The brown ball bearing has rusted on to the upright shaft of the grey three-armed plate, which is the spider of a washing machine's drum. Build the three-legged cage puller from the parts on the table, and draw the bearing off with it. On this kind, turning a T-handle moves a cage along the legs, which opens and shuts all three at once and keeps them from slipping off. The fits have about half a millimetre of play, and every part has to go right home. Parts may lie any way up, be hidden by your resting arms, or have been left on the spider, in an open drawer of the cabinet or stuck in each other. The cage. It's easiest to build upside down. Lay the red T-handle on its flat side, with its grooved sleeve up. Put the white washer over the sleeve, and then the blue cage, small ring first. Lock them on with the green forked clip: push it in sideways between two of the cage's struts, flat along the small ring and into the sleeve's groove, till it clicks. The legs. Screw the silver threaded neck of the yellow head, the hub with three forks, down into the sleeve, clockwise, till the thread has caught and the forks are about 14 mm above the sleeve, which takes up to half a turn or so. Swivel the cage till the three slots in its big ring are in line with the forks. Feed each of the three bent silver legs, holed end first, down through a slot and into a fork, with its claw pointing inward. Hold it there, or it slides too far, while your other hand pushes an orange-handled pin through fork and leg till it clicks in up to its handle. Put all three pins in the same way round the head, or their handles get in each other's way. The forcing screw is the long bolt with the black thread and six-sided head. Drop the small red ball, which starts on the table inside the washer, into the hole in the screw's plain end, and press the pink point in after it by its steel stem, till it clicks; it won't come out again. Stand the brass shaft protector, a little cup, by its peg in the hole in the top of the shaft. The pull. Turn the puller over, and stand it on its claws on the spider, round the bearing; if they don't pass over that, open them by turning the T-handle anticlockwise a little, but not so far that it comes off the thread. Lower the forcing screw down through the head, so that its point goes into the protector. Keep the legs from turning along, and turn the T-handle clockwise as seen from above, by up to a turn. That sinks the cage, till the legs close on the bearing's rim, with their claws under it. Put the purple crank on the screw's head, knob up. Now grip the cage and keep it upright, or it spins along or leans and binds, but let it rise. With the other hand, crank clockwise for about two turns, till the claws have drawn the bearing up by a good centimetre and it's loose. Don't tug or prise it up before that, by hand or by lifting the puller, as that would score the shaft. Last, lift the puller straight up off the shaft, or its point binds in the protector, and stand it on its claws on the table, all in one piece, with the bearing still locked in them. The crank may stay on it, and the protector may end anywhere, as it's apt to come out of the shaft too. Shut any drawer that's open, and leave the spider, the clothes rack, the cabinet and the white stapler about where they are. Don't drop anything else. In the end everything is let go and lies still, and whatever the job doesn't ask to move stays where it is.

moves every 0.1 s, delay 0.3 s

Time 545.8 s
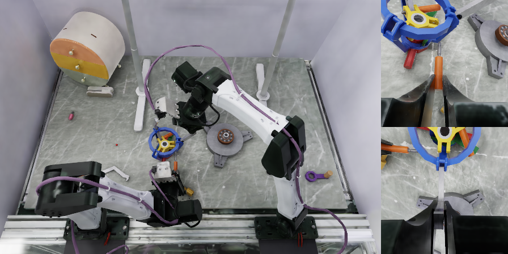C559 R508699365463593494487502599009 L496720339506522597596471501011

R488514502
R487514502
R487516502
R486517501
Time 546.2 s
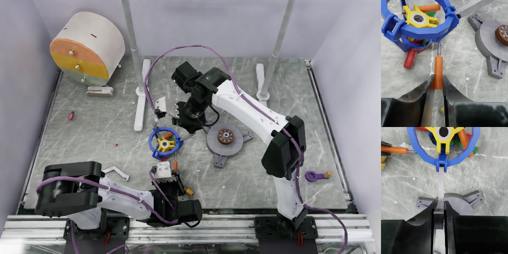C559 R508700365463593494488501599009 L496720339506522597596471501011

R487517501
R489516501
R490515502
R491514502
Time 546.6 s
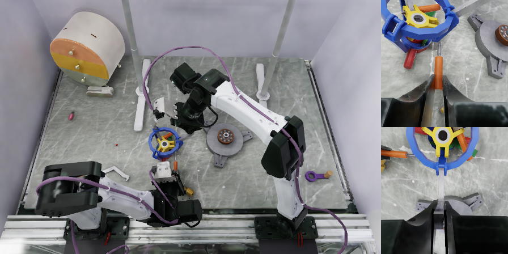C559 R506700365462592495488501599009 L496720339506522597596471501011

R492514502
R494511502
R498506501
R502501501
